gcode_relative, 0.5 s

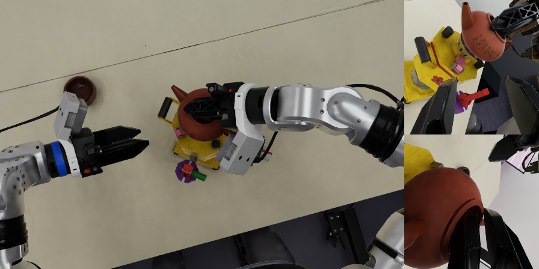R 307 10 229, 29 76 -57, 12 57 81, 6. L 287 99 212, 10 -96 -26, -60 -27 75, 44. Camera 139 34 833, 21 -5 -98, -22 -97 0

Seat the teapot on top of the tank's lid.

T1 G91 G1 X0.1 Y-1.4 Z-1.4 A0.0 B0.0 C0.0 S0.0
T2 G91 G1 X0.0 Y0.0 Z0.0 A0.0 B0.0 C0.0 S43.6
